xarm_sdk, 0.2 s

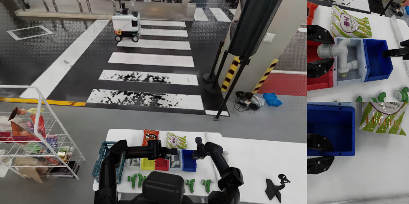R 496 -325 67, 18 0 -98, -2 -100 0, 10. L 490 -80 142, 31 -37 -87, -94 1 -34, 39. Camera -100 46 1386, 70 1 -72, 3 -100 1
right.set_servo_cartesian([496.4, -324.5, 66.9, 180.0, -10.2, -1.1])
right.set_gripper_position(88)
left.set_servo_cartesian([489.9, -79.9, 141.7, -158.8, -20.3, -98.4])
left.set_gripper_position(333)

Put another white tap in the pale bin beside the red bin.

right.set_servo_cartesian([496.4, -324.5, 66.9, 180.0, -10.1, -1.1])
right.set_gripper_position(0)
left.set_servo_cartesian([494.9, -111.7, 130.6, -158.7, -21.2, -96.4])
left.set_gripper_position(201)
